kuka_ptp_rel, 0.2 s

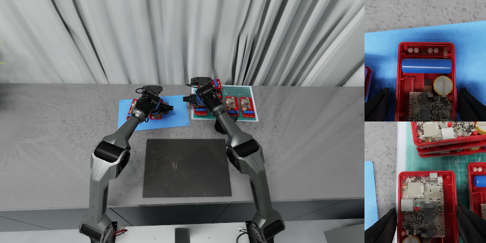R joints 23 133 -130 -14 64 27, 539 -92 46, 53 -2 -85, -2 -100 1, 60. L joints -24 124 -109 13 53 -30, 518 124 17, 55 1 -84, 0 -100 -2, 71. Camera -95 18 821, 56 -2 -83, -1 -100 2

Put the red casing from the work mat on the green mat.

R: PTP_REL {A1 -0.10, A2 0.84, A3 0.79, A4 -0.12, A5 -0.50, A6 0.52}
R: GRIP(50.4)
L: GRIP(69.7)
